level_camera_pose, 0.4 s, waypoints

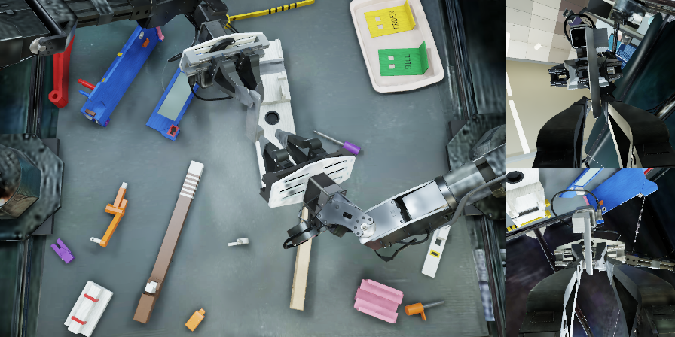R 24 680 218, -55 48 68, -83 -43 -37, 21. L -3 679 284, 47 0 -88, 82 38 43, 9. Camera 874, -1 97 24, 100 1 0
R506670305445548568417457463021 L499670321547500412582538543009

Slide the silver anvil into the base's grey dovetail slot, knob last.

R509655313456572554417444506021 L492661328546523414587509549000
